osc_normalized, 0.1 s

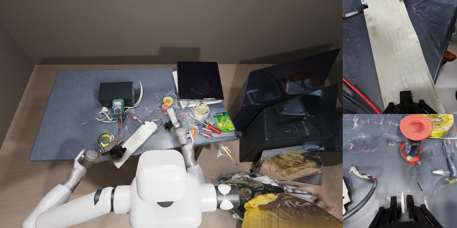R 514 -21 14, 68 30 -67, 40 -92 0, 16. L 325 248 30, 44 -56 -70, -79 -62 0, 0. Camera -86 -1 1211, 49 -3 -87, -3 -100 2

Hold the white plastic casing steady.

[0.005, 0.000, -0.004, -0.001, 0.003, 0.011, 0.74, 0.005, -0.004, 0.012, -0.006, -0.011, -0.002, 1.00]
